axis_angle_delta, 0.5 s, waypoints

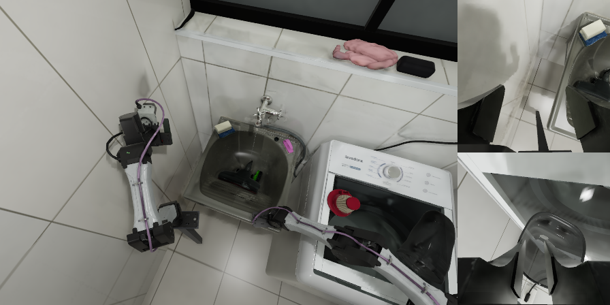R -256 -706 156, 18 -57 -80, 60 71 -37, 26. L 278 270 318, 85 -2 -53, -1 -100 1, 87. Camera -192 -15 985, 50 0 -87, 0 -100 0

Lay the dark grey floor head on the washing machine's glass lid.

right position: 4.8 12.5 2.4; rotation: 0.07 0.66 0.75 28.8; gripper: 2.6
left position: 0.0 0.0 0.0
